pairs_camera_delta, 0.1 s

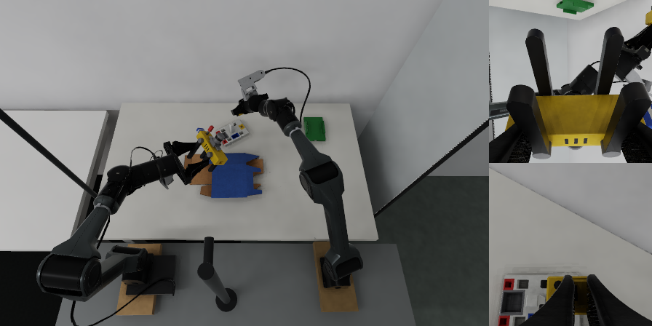R -5 -216 1101, -36 -14 92, 84 -47 26, 13. L -134 -24 860, 83 -33 46, -52 -75 41, 68. Camera 1014, 0 -48 -88

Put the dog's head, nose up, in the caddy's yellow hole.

R: position x=-3 y=+6 z=+12 rotation rx=-2.1 ry=+1.4 rz=-0.9 grip=-13 | L: position x=+0 y=+0 z=+0 grip=-27
